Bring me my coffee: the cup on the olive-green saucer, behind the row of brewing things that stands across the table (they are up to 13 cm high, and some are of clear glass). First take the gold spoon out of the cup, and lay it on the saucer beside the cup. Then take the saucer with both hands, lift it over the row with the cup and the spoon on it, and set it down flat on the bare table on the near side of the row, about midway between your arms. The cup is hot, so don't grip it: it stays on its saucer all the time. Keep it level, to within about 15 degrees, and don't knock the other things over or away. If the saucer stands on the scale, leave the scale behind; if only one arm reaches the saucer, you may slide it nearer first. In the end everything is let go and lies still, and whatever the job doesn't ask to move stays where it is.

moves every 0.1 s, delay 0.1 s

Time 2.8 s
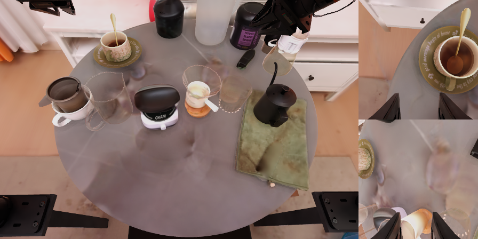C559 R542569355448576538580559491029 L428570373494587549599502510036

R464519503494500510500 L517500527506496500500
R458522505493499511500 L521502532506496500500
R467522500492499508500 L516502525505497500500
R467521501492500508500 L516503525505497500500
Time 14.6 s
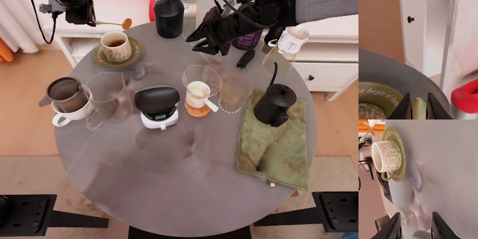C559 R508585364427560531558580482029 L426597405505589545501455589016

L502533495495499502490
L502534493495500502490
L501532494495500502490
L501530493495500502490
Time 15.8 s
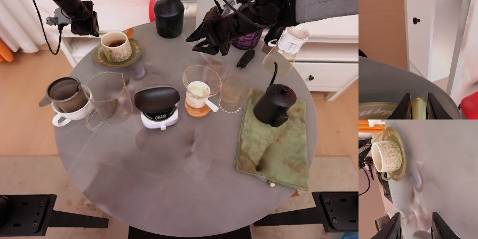C559 R508585364427560531558580482029 L426606404505590544500456590016

L500515496497499502490
L499514497497499502490
L500511498
L501506499
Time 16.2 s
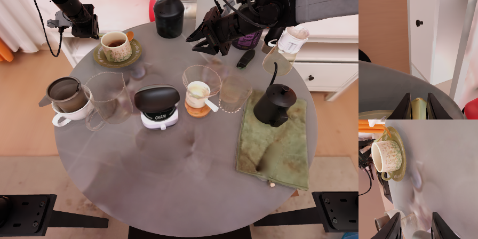C559 R508585364427560531558580482029 L425609403503591542499458591016

L502501500
hold
hold
hold
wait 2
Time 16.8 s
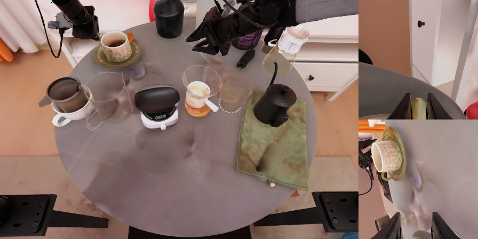C559 R508585364427560531558580482029 L425609403503591542499458591016

hold
hold
hold
hold
L499501499500500500514
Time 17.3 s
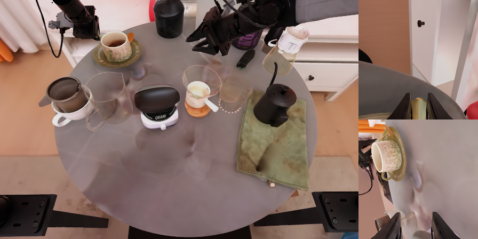C559 R508585364427560531558580482029 L425609403503591542499458591016

L499501499500500500513
L500500499500500500509
L500497500
L499495500
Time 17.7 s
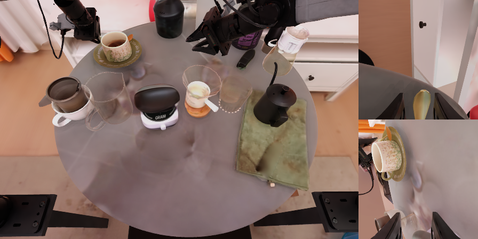C559 R508585364427560531558580482029 L425611403502591541499459591028

L500496500
L498484495503505498500
L497471490505510498500
L496467487507517497500
L499465490511522495500
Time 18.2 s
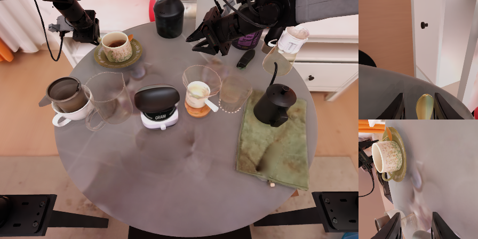C559 R508585364427560531558580482029 L425611400503591541504458591028

L497468494513525495500
L494472494513526495500
L495474494513527496500
L497475494513527496500
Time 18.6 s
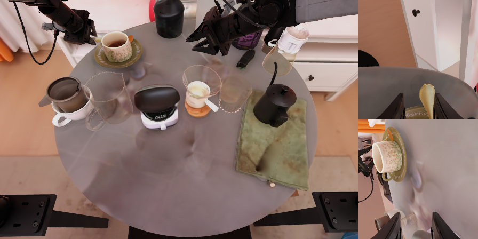C559 R508585364427560531558580482029 L423608397516587547520450584028

L499474494514528496500
L500472495515528495500
L499471495516528495500
L499471495517528495500
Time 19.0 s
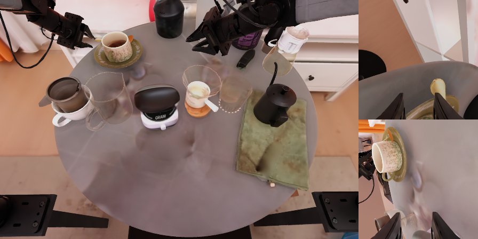C559 R508585364427560531558580482029 L422609395531582549537443573028

L499471494517528495500
L500471494517529495500
L501472495518529495500
L501475494518529495500
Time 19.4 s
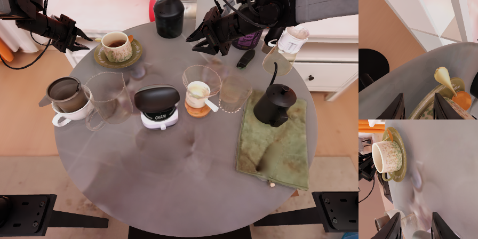C559 R508585364427560531558580482029 L420608393546575547550434556028

L502481493518528495500
L502487493517528495500
L503496494516527495500
L504502496514525495500
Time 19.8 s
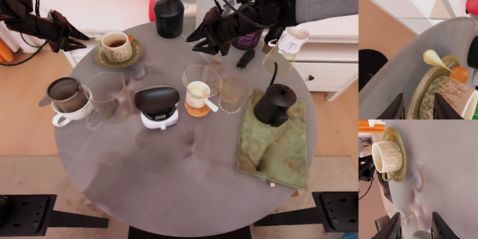C559 R508585364427560531558580482029 L420605390560568543559427534028

L504502499513521495500
L503497502513517495500
L501493504513515495500
L500493504512513495500
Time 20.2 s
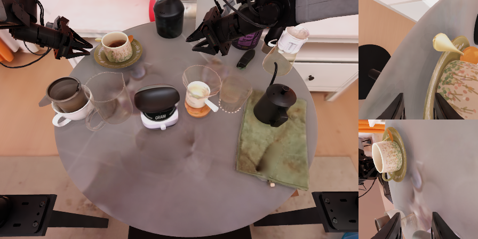C559 R508585364427560531558580482029 L422610387569563535561423518028

L499495503511512496500
L499497503510511496500
L498495504509509496500
L498492505508506496500
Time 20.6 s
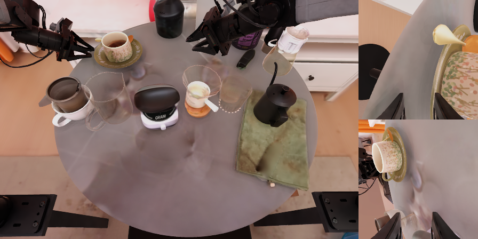C559 R508585364427560531558580482029 L423612387574560531561421507028

L497492505506504497500
L497492505505503497500
L497492505504502497500
L496492505504501496500
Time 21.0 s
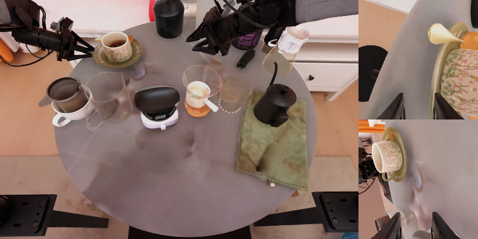C559 R508585364427560531558580482029 L423612387575559530561421503028

L497493504503501497500
L498494503502501498500
L500496502
hold
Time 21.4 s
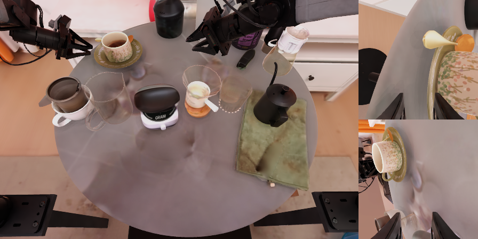C559 R508585364427560531558580482029 L422610388577557531559420500028

hold
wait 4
L506502500
L512503501
L515504500
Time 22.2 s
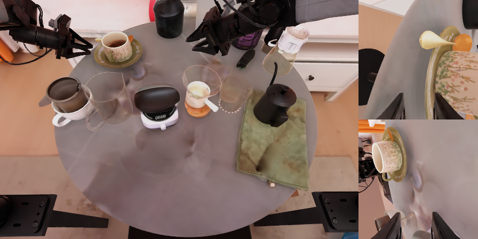C559 R508585364427560531558580482029 L422610389577556532559419498028

L513505497
L516507494496499500500
L516508494496499500500
L515507494496499500500
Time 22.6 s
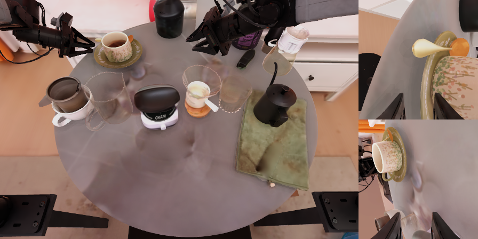C559 R508585364427560531558580482029 L424610390577555532559419497028

L515506494496499501500
L514506494497499501500
L513506495497499501500
L509504495497499501500
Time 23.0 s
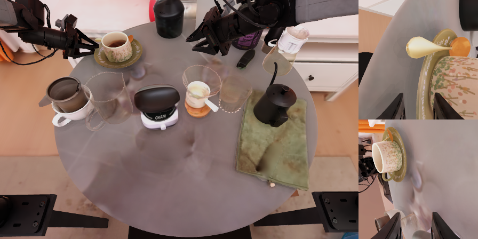C559 R508585364427560531558580482029 L428611390578554532558419497028

L507503495497499501500
L505503495497499501500
L505503495497499501500
L505503495498499502500
L505503495498499502500
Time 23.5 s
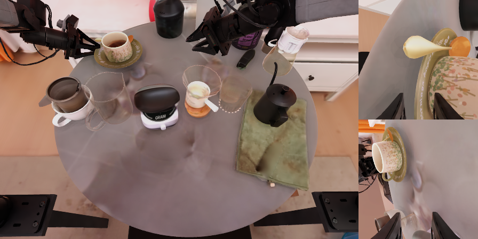C559 R508585364427560531558580482029 L428611389578555532558419498028

L505501496
L504500497
L503500497
L502500498
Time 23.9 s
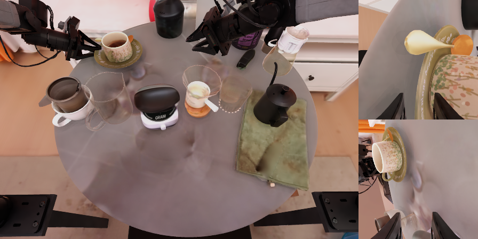C559 R508585364427560531558580482029 L429612389577555531558419499028

hold
hold
hold
hold
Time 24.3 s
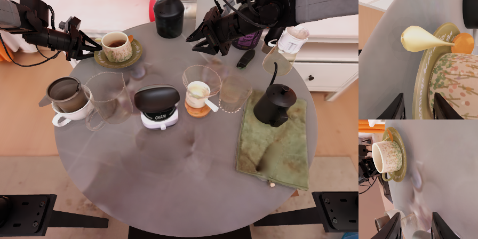C559 R508585364427560531558580482029 L430612388577556531559419500028

L499500500500500500493
L499500501500500500493
L499499501500500499486
L500497501500500499488
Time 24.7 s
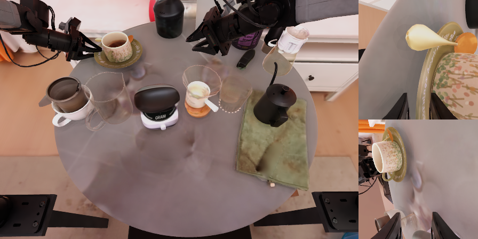C559 R508585364427560531558580482029 L429613388576557531560420501018

L500497501500500498490
L499499502500500499493
L499499501500500500495
L498499502501500500495
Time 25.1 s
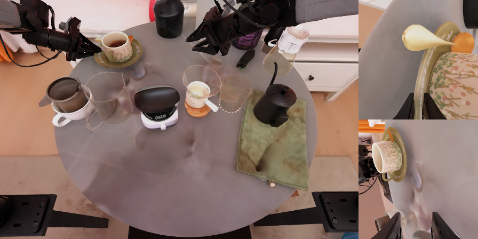C559 R507585364427560531558580482029 L430612388577556531559419501009

R500503502 L502500501501501500492
R500507503 L507501500
R499513505 L515501498501504500492
R499519507 L523502496501505500492
R499525508 L531502494501507501492
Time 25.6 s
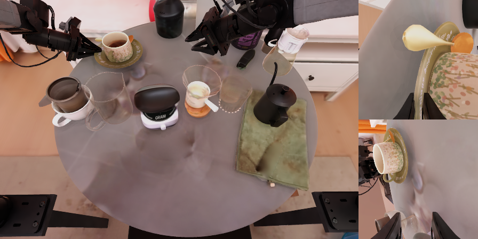C559 R507587365426560532557580483029 L431612388577555530558419500009

R499526508 L537503492500508501492
R499525510 L537504491500509502492
R500523510 L535506490500508503493
R500523511 L532508490500507504494
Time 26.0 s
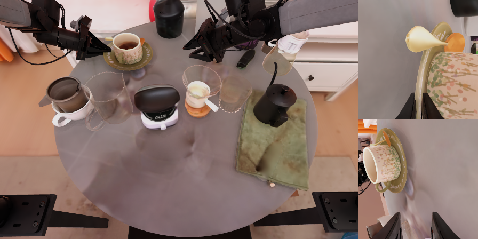C559 R506594366427560531558580482029 L441610386581553524555417495007

R499521511 L531511489500507504494
R499520511 L531512488501507505494
R500519510 L528513489501506506494
R501514508 L522514490501505506495
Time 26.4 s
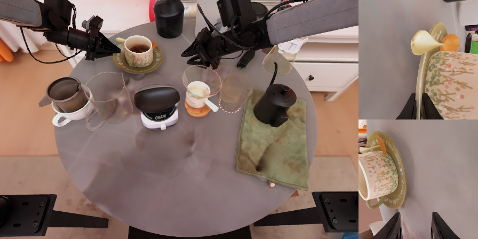C559 R504603368427561531558579482029 L451608383585551517552415491006

R501511507 L518515491501504507495
R501509507 L515515492501503507495
R501508507 L513515493501503507495
R502509507 L513515493501503507495
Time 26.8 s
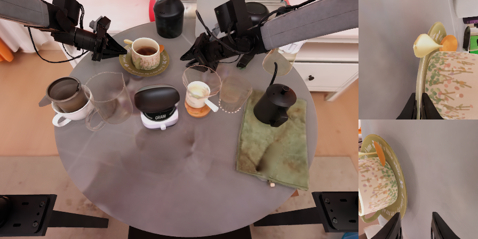C559 R504606369427561531558579482029 L455608381585551515552415489006

R502506506 L510515494501502507495
R502505506 L510515494501502507495
R502505506 L510516493501502507495
R502507506 L511516493501503507495
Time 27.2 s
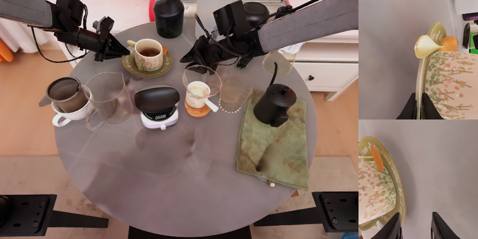C559 R504608369427561531558579482029 L458608380585551513552416488006

R503507506 L511516493501502507495
R503505505 L508516494501502507495
R503502506 L505516495500501506495
R503500506 L503516496500501506495
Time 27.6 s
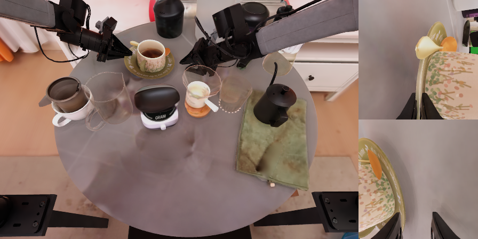C559 R504610369427561531558579482029 L460608379585551512552416487006

R503500505 L503516496501501506495
R503501505 L503516496501501506495
R502501504 L503516496500501506495
R501501502 L502515496500500506495
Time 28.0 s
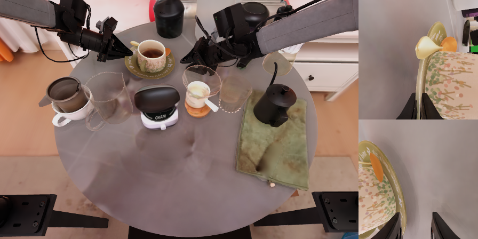C559 R504610370427561531558579482029 L460608379585551512552416487006

L500515497501500506495
L499515498500500506495
L499516498500500506495
L499515498500500506495
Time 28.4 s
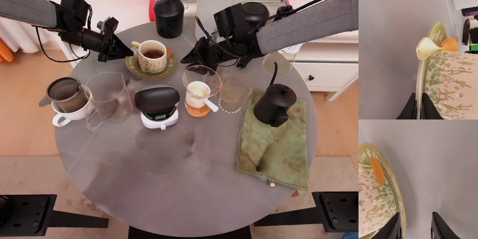C559 R504610371426560531558580482029 L461608379585551511552416486006

L499515498501500506495
L499515499501500506495
L498515498500499506495
L498515498500499506495
R496500500 L497515498500499506515
R491500500 L496515499500499506515
R484500500 L497512499500500504511
R482502499 L498498502500501497500
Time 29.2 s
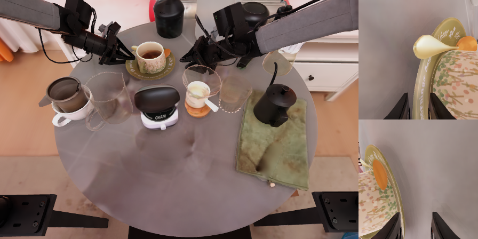C559 R503609372426559531557580483029 L460613378580558512560421486020

R480503495 L498497502499500496500
R484505492497502499500 L498497502499500496500
R487505493497502499500 L498497502498500495500
R490505496497503499500 L498497502498500496500
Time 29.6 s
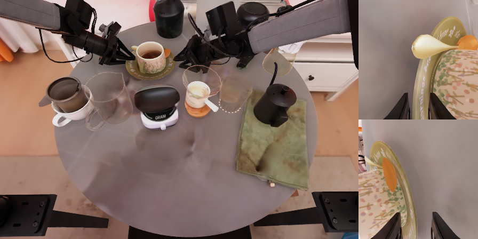C559 R498609372425558531557581485029 L460613378580559512560421485020

R489505497498503499500 L499497501499500496500
R489506495498502498500 L501497501499500496500
R488506494498502498500 L501498501499500497500
R488505494498502498500 L500498501
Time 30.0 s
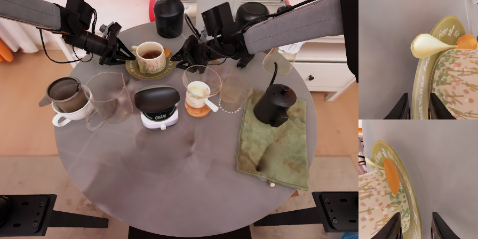C559 R495609372425558531557581484029 L461613378581558511559420485020

R492505495498502499500 L499498502
R495504496498502499500 L499498502
R497505496497502499500 L499498502
R497504496498502499500 L499498502
